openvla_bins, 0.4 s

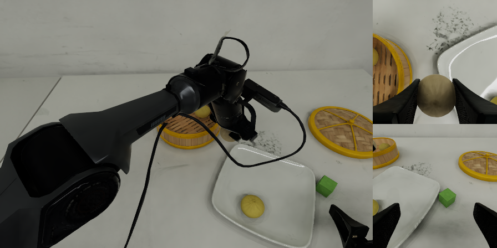R 336 165 389, -9 -37 92, 100 -6 7, 100. L 118 16 523, 27 44 85, 61 60 -51, 42. Camera 513, -2 -69 -72

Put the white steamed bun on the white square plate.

128 128 128 128 128 128 255 164 151 115 128 137 136 92
